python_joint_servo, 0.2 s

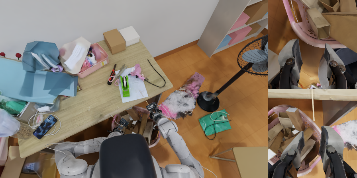R joints -87 -52 75 -135 -60 7 73, 427 -160 818, 72 30 -62, 46 -88 12, 25. L joints 66 -57 -13 -114 71 43 -69, 316 94 616, 49 -4 -87, -50 -83 -24, 41. Camera 48 -29 1874, 47 1 -89, 3 -100 0
right.servo_j([-1.518, -0.906, 1.315, -2.351, -1.054, 0.126, 1.275])
right.gripper.move(0.025)
left.servo_j([1.143, -0.989, -0.223, -1.981, 1.243, 0.742, -1.212])
left.gripper.move(0.041)

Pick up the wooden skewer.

right.servo_j([-1.513, -0.888, 1.306, -2.351, -1.049, 0.135, 1.269])
left.servo_j([1.172, -1.129, -0.162, -1.758, 1.324, 0.838, -1.244])
left.gripper.move(0.040)
